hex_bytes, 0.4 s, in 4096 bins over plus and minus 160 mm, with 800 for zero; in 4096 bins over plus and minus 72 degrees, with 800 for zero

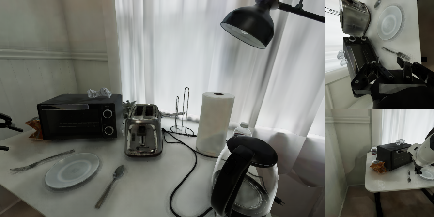R -519 274 404, 51 68 53, -39 73 -56, 62. Camera 416, 1 34 94, 100 -2 0

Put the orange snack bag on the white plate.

29267086A7517D478A003
